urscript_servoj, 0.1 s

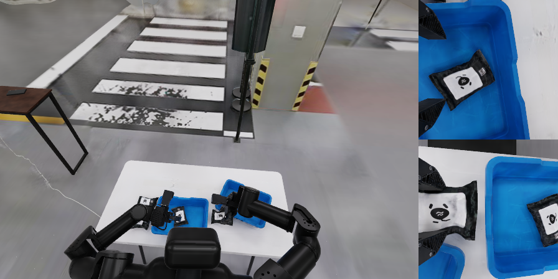R joints -74 -47 91 -110 -29 52 44, 416 -110 117, -1 31 -95, 100 2 0, 58. L joints -22 50 -37 -117 110 52 67, 395 179 104, 38 -9 -92, -16 -99 2, 86. Camera -104 -53 1293, 69 4 -72, 8 -100 3
servoj([-1.2975, -0.8244, 1.5864, -1.9263, -0.5033, 0.9007, 0.7729]) # right
rq_move(117) # right
servoj([-0.3888, 0.8779, -0.6386, -2.0435, 1.9276, 0.9055, 1.1762]) # left
rq_move(53) # left

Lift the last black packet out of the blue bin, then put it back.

rq_move(214) # right
servoj([-0.4076, 0.7979, -0.6647, -2.0136, 1.9920, 0.8421, 1.3268]) # left
rq_move(50) # left
